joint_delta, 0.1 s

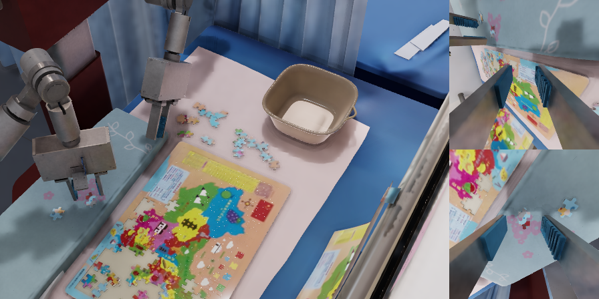R joints 132 -84 43 108 43 -127 -69, 284 -256 81, 0 0 -100, -72 -70 0, 45. L joints 34 90 -13 -92 -52 61 87, 324 -62 103, 12 -64 -76, -9 76 -65, 31. Camera 888 -686 1051, -33 54 -77, 85 52 0

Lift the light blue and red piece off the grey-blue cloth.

R488508490492488522491492 L500500500500500500500499
